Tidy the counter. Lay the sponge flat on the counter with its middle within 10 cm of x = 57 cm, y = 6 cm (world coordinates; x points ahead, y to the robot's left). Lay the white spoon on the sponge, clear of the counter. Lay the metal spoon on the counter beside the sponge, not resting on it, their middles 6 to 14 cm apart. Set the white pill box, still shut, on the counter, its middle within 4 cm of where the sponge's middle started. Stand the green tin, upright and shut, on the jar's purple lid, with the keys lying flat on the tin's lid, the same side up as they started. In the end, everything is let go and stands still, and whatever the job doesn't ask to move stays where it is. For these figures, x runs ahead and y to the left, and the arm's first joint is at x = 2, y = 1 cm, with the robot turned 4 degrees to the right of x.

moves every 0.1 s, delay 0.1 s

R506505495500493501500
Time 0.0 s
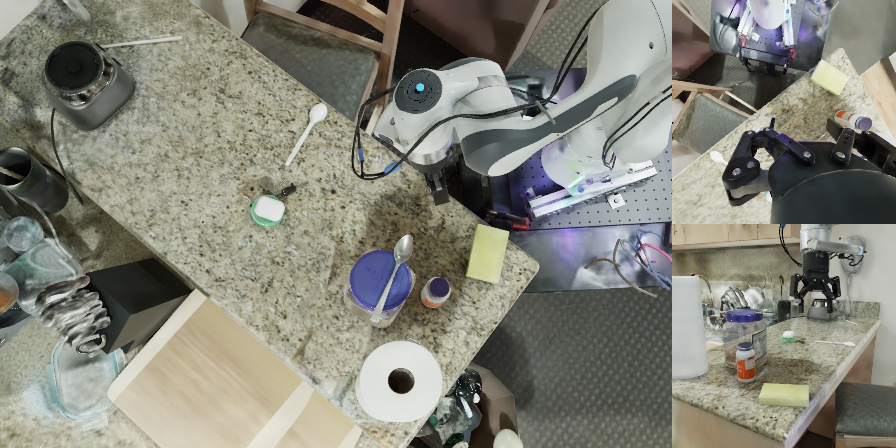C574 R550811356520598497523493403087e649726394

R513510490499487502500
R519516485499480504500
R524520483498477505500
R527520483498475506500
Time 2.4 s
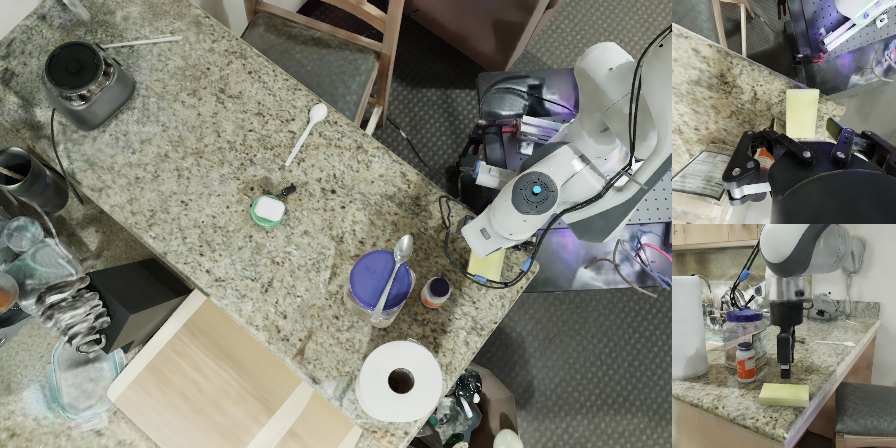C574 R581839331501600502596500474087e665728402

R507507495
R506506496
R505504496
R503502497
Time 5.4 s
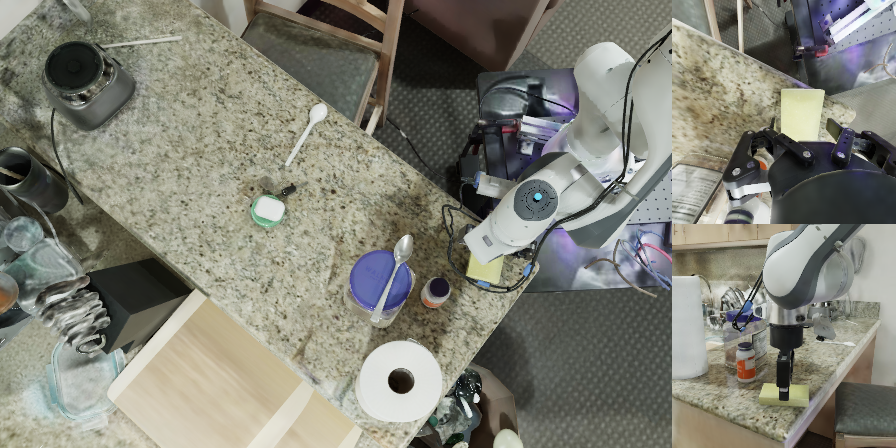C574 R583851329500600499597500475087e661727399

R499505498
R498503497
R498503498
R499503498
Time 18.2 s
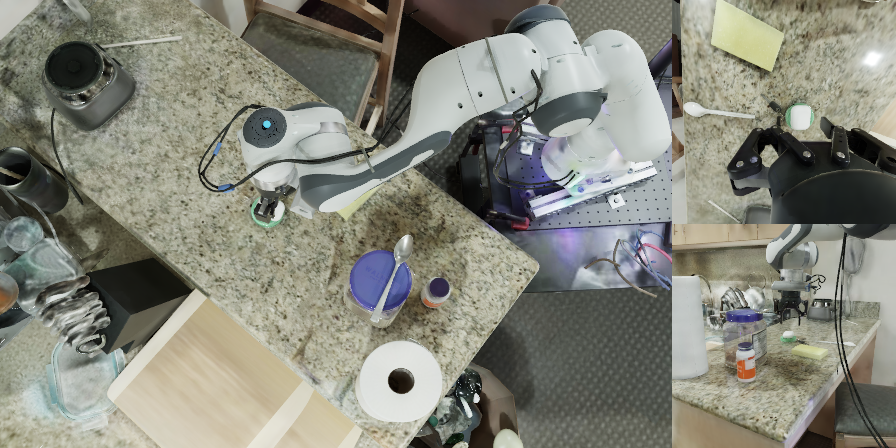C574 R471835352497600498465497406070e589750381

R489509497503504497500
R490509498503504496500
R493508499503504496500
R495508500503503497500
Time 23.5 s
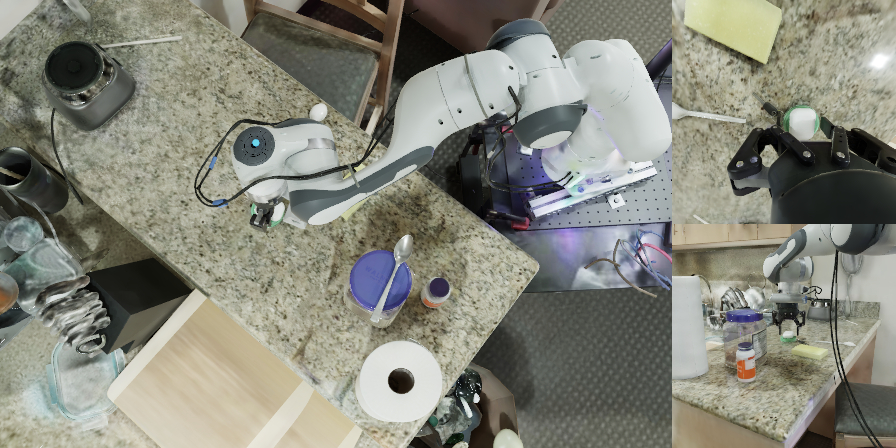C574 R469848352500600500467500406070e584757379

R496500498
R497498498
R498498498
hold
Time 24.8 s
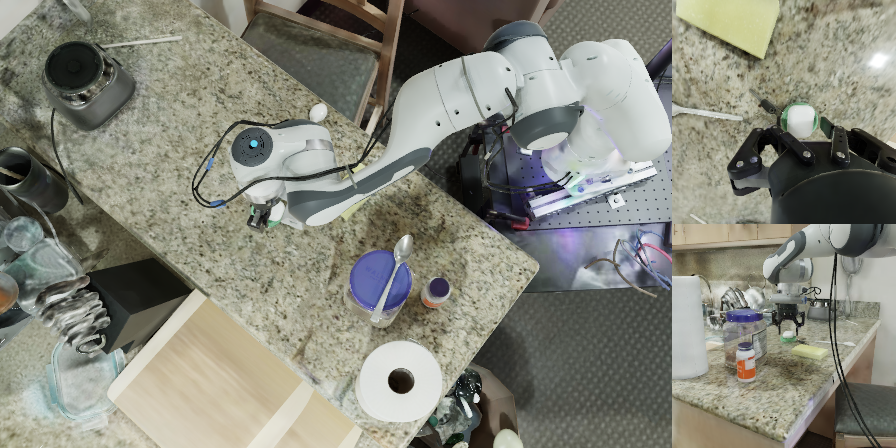C574 R468848351499600500467500405070e583758379

hold
hold
hold
hold
R501500500500500500460
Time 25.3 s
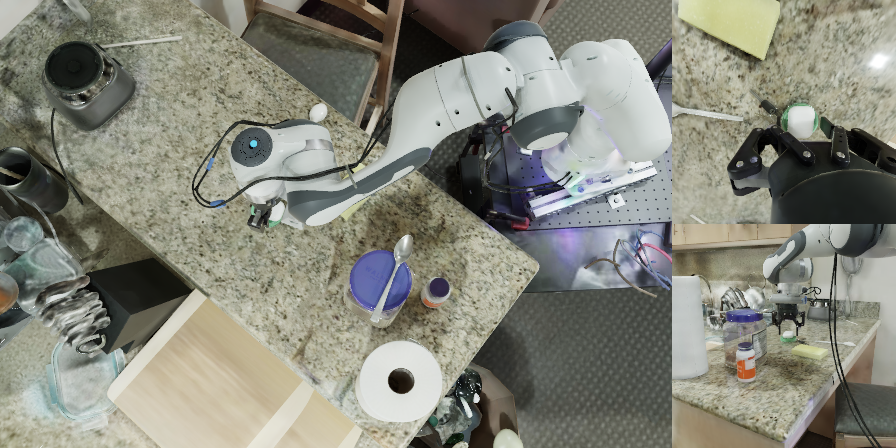C574 R468848351500600500467500405070e583758379

R501500500500500500460
R501500500500500500460
R501500500500500500460
R501500500500500500460
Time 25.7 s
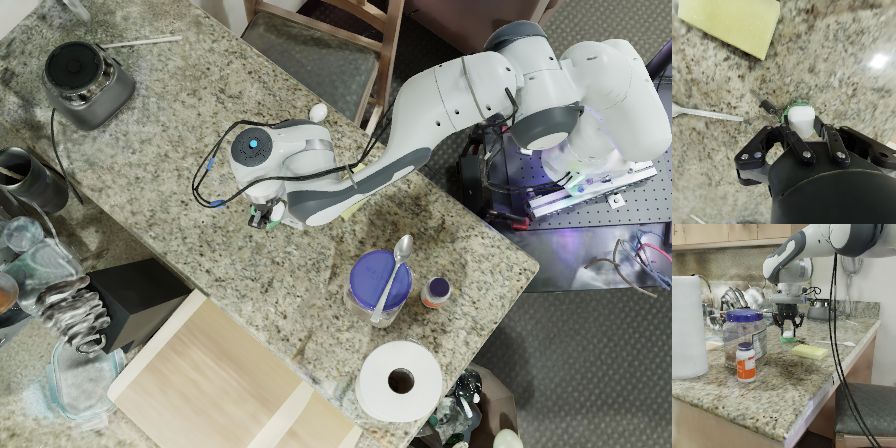C574 R468848351500600500467500405045e583758379

R501500500500500500460
R501500500500500500460
R501500500500500500460
hold
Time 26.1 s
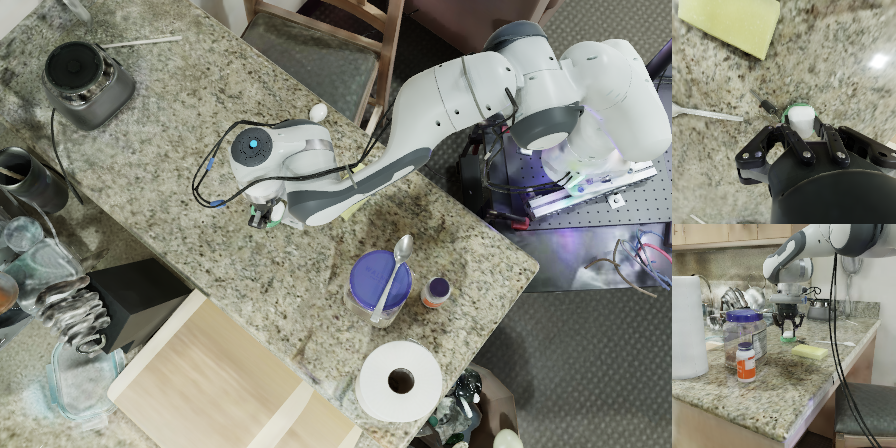C574 R468847351500600500468500405045e584757379

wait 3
R505489501500498500490
R509478502500496500490
R523474505500493500490
R536474509500491500490
R549477512500490499490
R542484510500493500490
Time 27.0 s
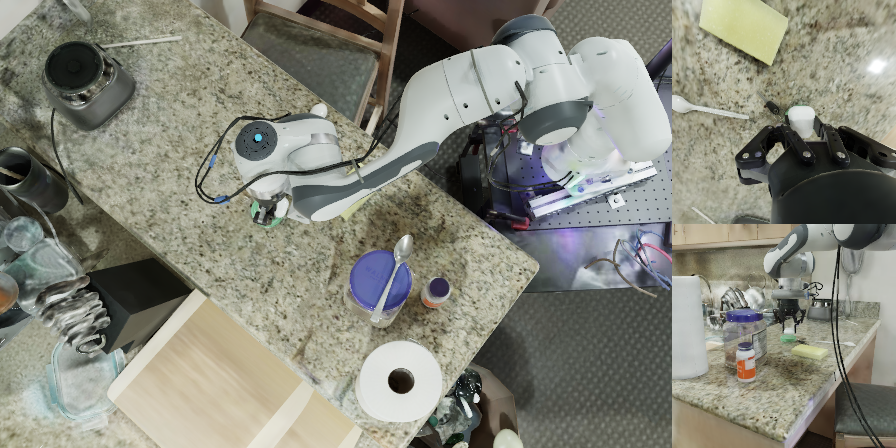C574 R475841353501600500474500403045e589751381

R544490510500492501490
R545495511500491502490
R549498513500490502490
R540498511501492503490
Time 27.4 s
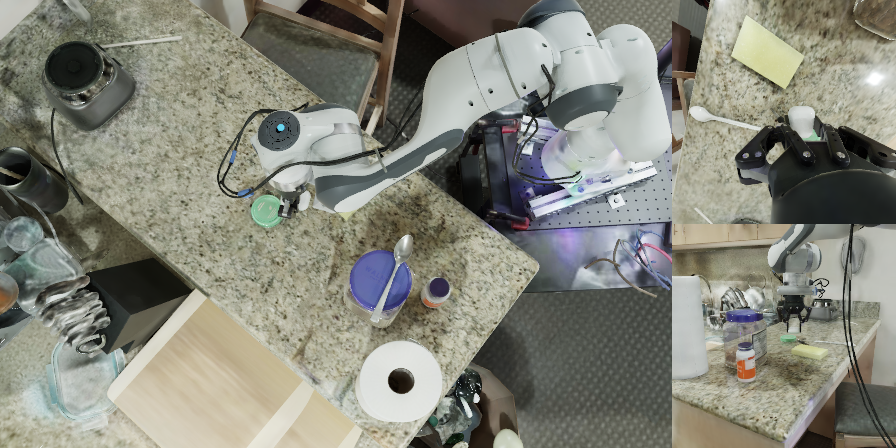C574 R485840355503600499480500402045e597744383

R542496512501492503490
R544496513501491504490
R548496515501490504490
R538496513501491504490
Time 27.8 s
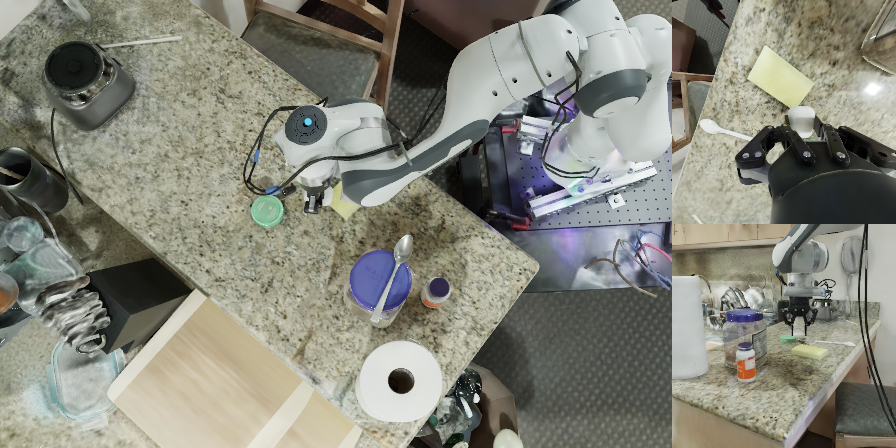C574 R499840358504600499488500401045e607736386

R540496513501491505490
R541496513501490505490
R546497514501490505490
R536496513501491505490
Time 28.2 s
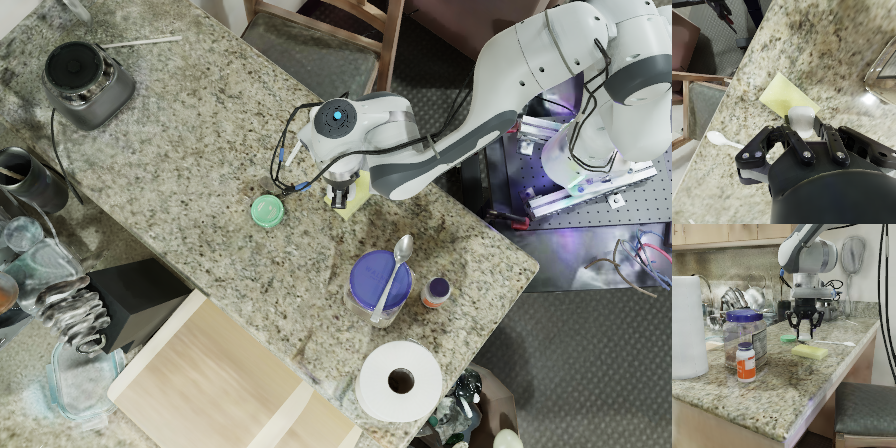C574 R511840360505600499495499400045e617732389

R538496510501491505490
R540496508501491505490
R544497506501490505490
R535496505502491505490
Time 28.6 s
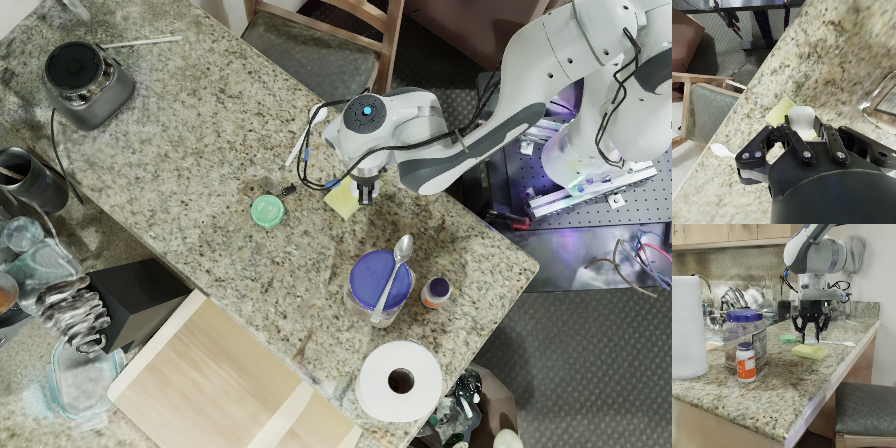C574 R522840361505600499501498400045e625728391

R536496501501491506490
R537497496501490506490
R541498493501489506490
R532497494501491505490
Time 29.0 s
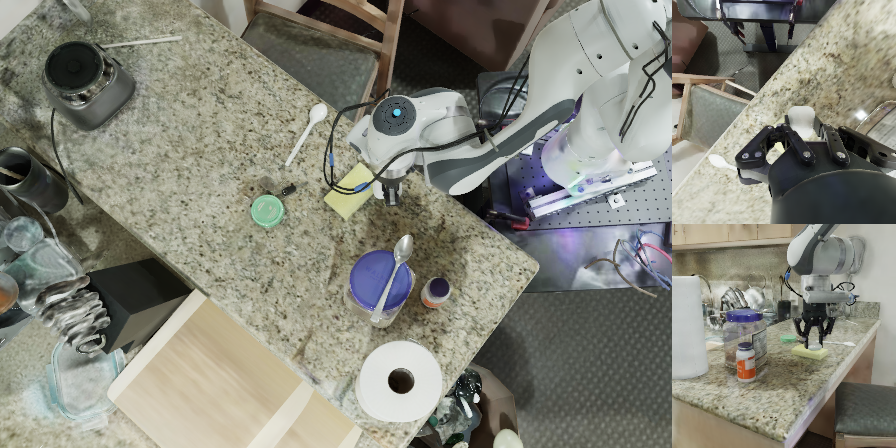C574 R533841360505600499509499400045e635726393

R532497490501491505490
R532497486501491506490
R535499481500490506490
R527498484500492506490
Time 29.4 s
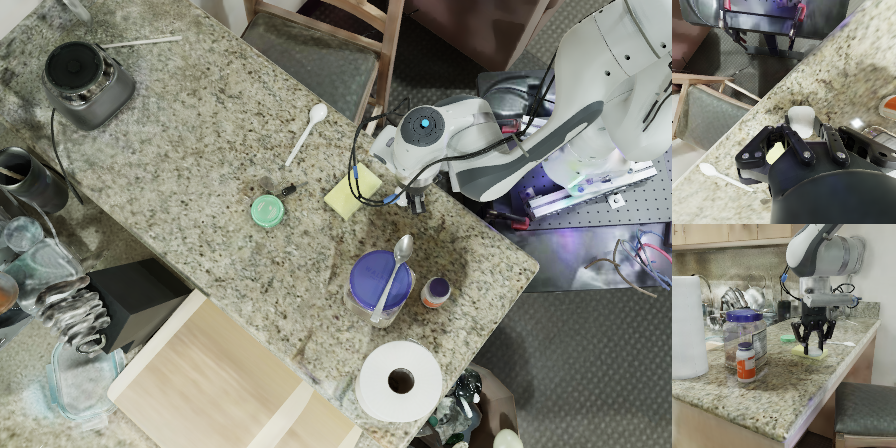C574 R545841356505600500517499401045e643726395

R527498482500492505490
R528498479499492505490
R531499474499491505490
R524498477498493505490
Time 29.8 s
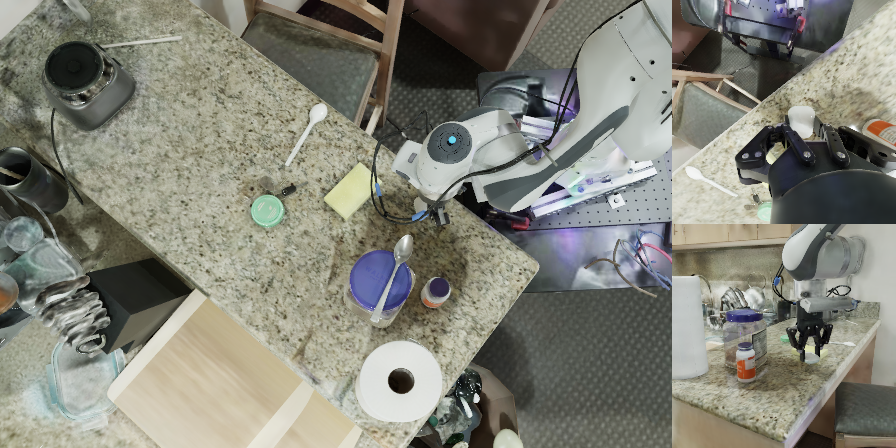C574 R556842349504600502527501404045e650726396

R526498476498493505490
R527498475498493504490
R531499472498493504490
R524498476498494504490
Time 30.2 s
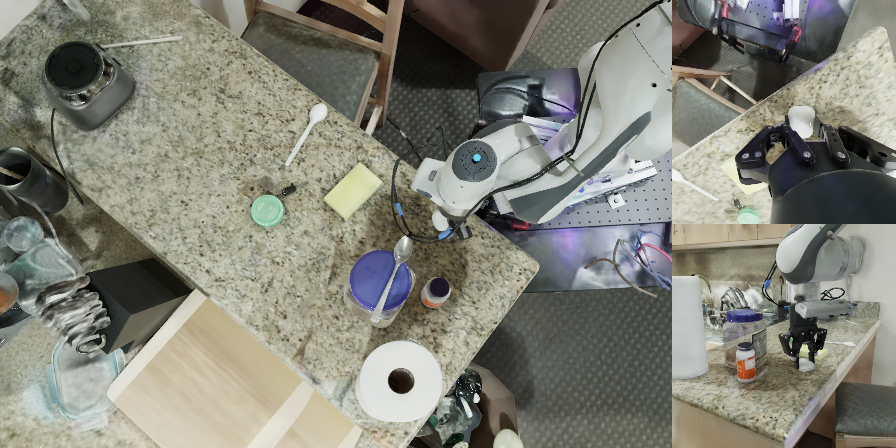C574 R565843342504600502534500406045e655726397

R525500476498494505490
R526501475497494505490
R528503473497494505490
R523502477498496504490
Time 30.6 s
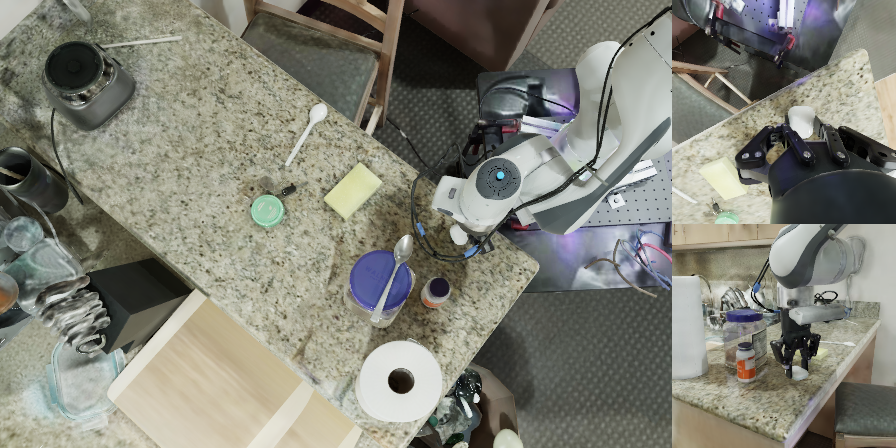C574 R573845337504600502541500409045e658726398

R518503480498498504490
R513504483498499504490
R511505484497500504490
R509505485497500504490
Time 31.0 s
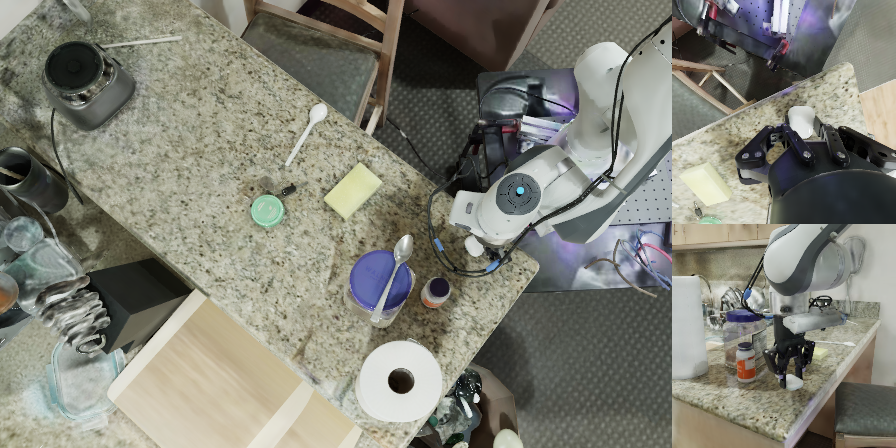C574 R580847332504600502544500410045e659727399

R507504486497501504490
R504502489498501504490
R501503490498501504490
R499504491498501504490
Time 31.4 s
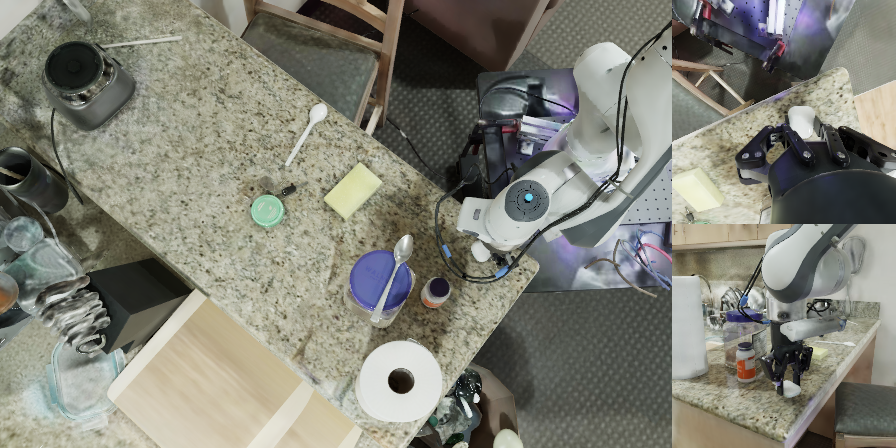C574 R582849331503600502545501411045e659727399

R498505491498501504490
R498507491498502503490
R498507491498502503490
R497505491498502503490
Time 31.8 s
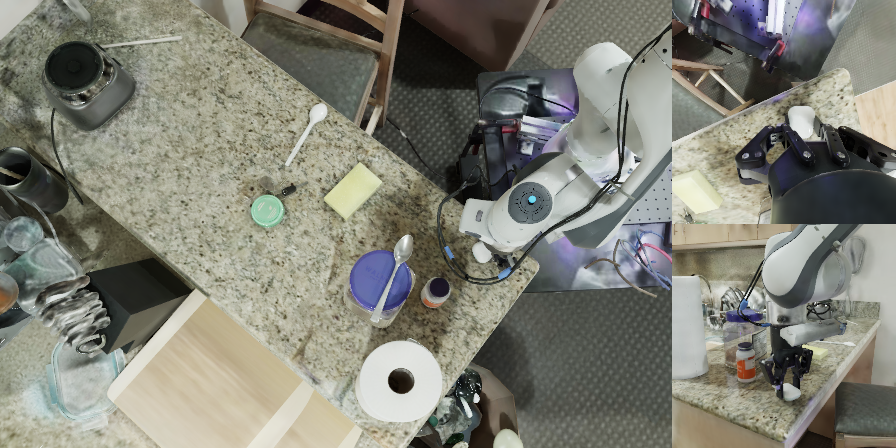C574 R583851331502600502545501410045e659727399

R497503491497501503490
R497500491497501503490
R497500491498501503490
R497500492498501502490
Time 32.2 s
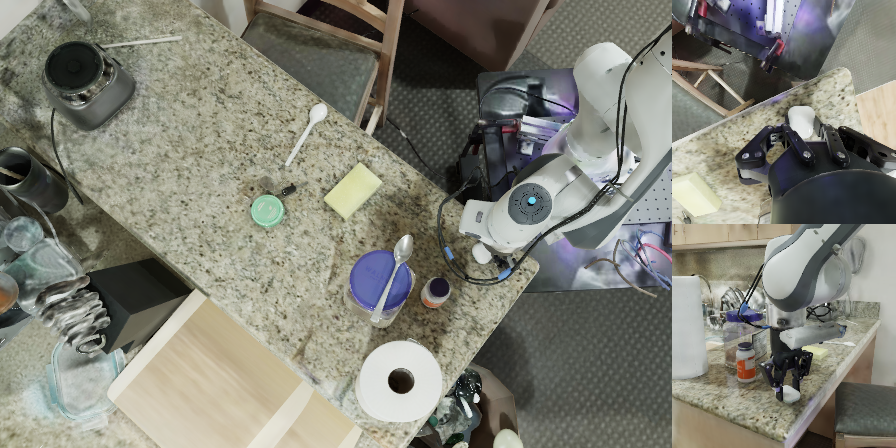C574 R583852330502600502544501410045e659727398

R497500492498501502490
R497500493
R498499495
R499499497
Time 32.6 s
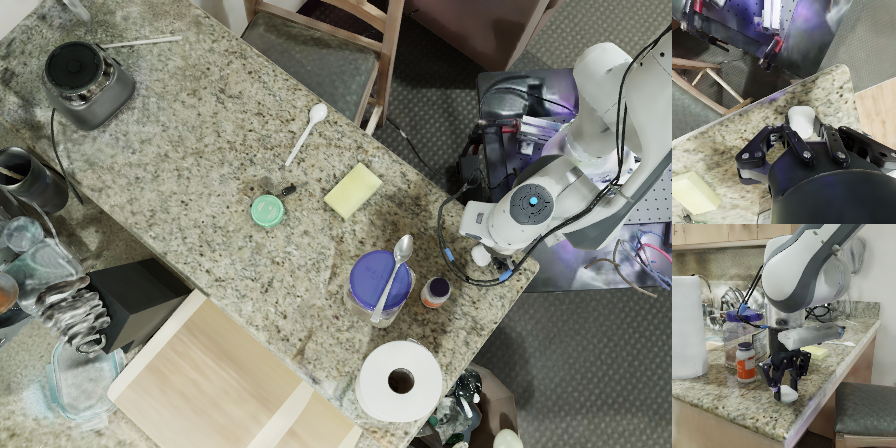C574 R582852329501600500544500410045e658727398

hold
hold
hold
hold
R499499500500500500522
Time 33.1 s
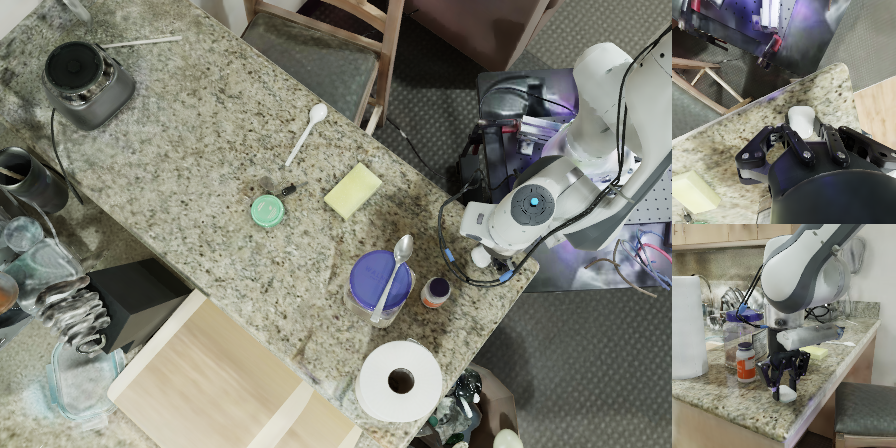C574 R582852328500600500543500410045e658727398

R499499500500500500522
R499499500500500500522
R499499500500500500514
R499499500500500500505
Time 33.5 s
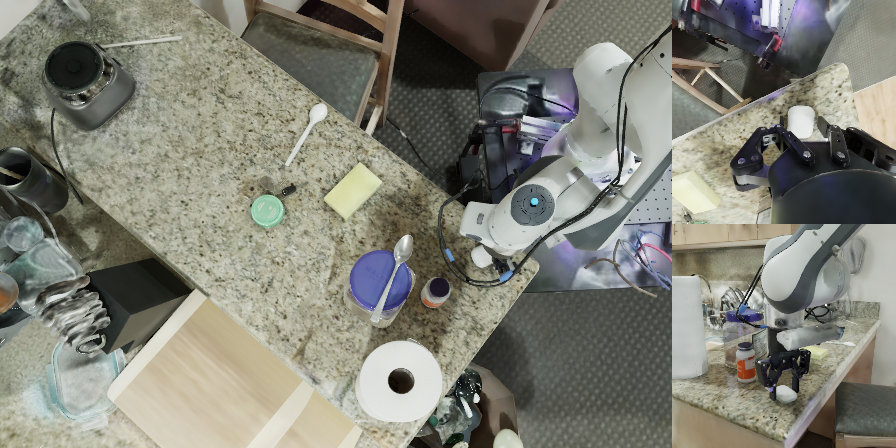C574 R582852328500600500543500410067e659727398

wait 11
R498488500500497500500
R497476498500494500500
R488457492500488500464
R480442487501483500464
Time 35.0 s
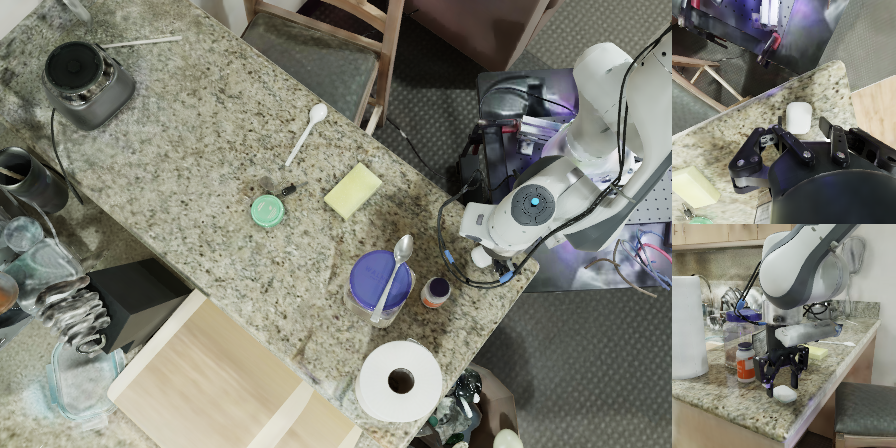C574 R580845326500600499548499412058e659727399

R471434482501480500467
R464433479502479500477
R460437477503478499487
R457441474503478499500
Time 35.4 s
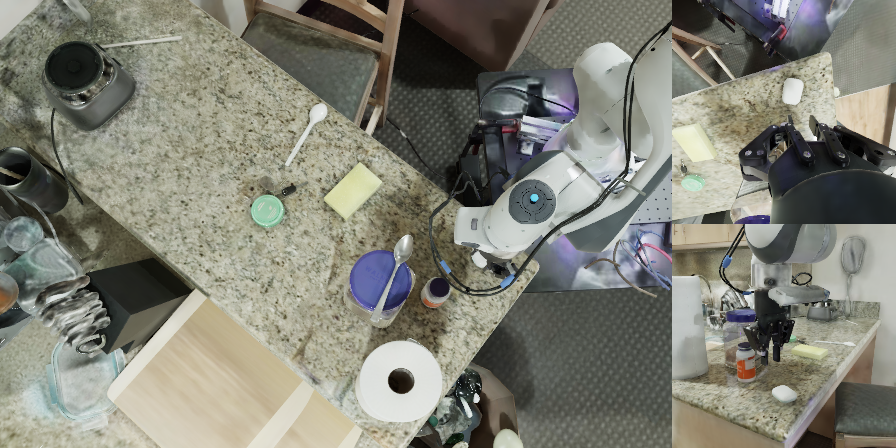C574 R573827319498600497561499421030e658727399

R454445472504478498500
R451447471504477498500
R447450472504477498500
R442451474504477498500
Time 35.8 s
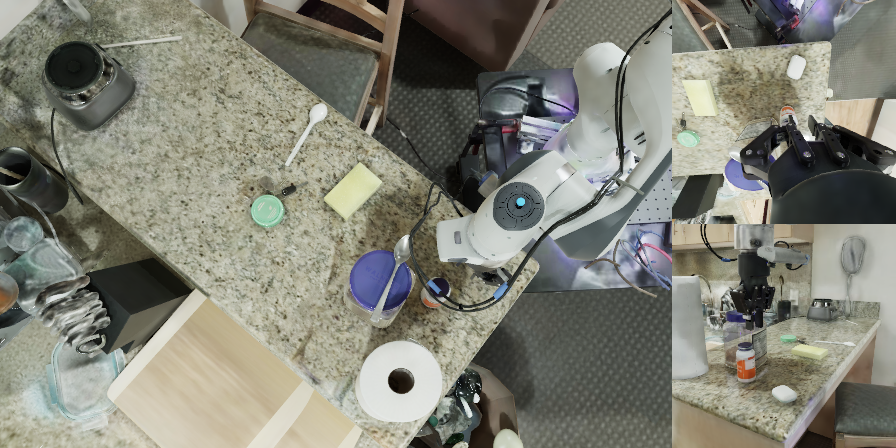C574 R559807309499600496578499437030e648726393

R442462483504480499500
R442473491505482499500
R446483498505484499500
R459491501504488499500
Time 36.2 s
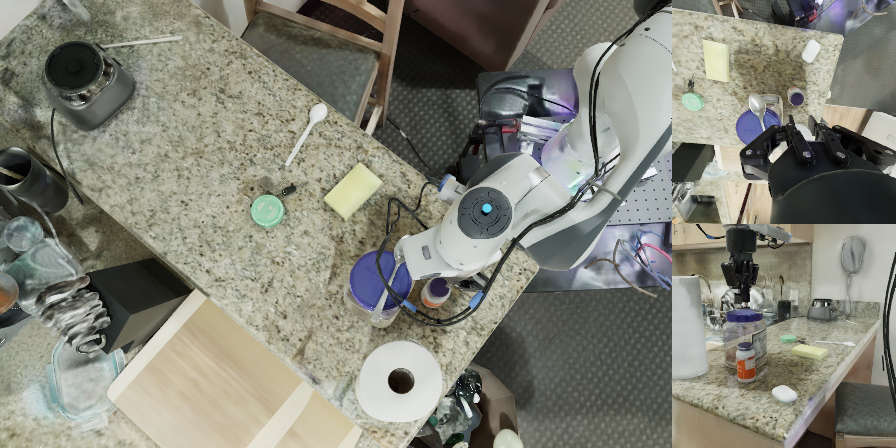C574 R546797306499600497586499449030e638727388

R465497504504490499500
R470500507504491499500
R473502509504491500500
R476502510504492500500
